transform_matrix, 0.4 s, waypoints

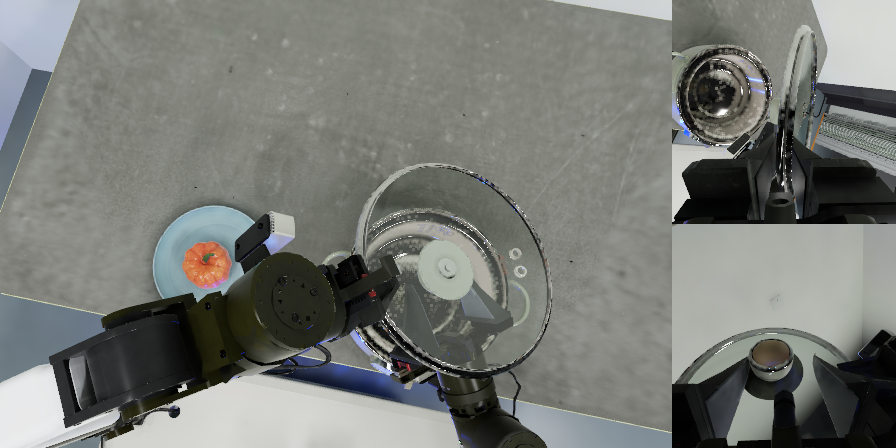R 247 -104 282, 84 47 26, -54 76 37, 66. L 224 -45 342, 41 -64 -65, 37 -54 76, 10. Camera 168 -6 813, 23 5 -97, 19 -98 0
right matrix: 0.026 -0.537 0.843 0.247 0.457 0.757 0.468 -0.104 -0.889 0.373 0.265 0.282; gripper: 0.066
left matrix: 0.835 0.370 0.407 0.224 0.550 -0.535 -0.641 -0.045 -0.020 0.759 -0.650 0.342; gripper: 0.010

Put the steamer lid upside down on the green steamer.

right matrix: 0.016 -0.507 0.862 0.203 0.435 0.780 0.450 -0.143 -0.900 0.368 0.233 0.282
left matrix: 0.823 0.346 0.451 0.230 0.568 -0.496 -0.657 -0.044 -0.003 0.797 -0.604 0.350; gripper: 0.000
